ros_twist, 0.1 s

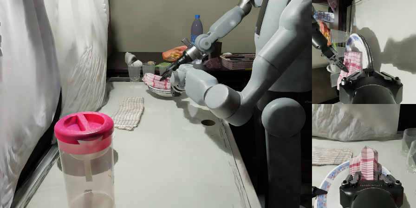R 472 -425 72, 76 19 -62, 17 -98 -9, 39. L 409 -309 45, 22 -83 -50, -14 48 -86, 3. Camera 359 1105 553, 8 -92 -38, -100 -9 0

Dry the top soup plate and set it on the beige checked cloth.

right_twist: {linear: {x: -0.010, y: 0.097, z: 0.001}, angular: {x: 0.15, y: 0.08, z: 0.03}}
right_gripper: {position: 0.000}
left_twist: {linear: {x: 0.000, y: 0.000, z: 0.000}, angular: {x: 0.00, y: 0.00, z: 0.00}}
left_gripper: {position: 0.000}
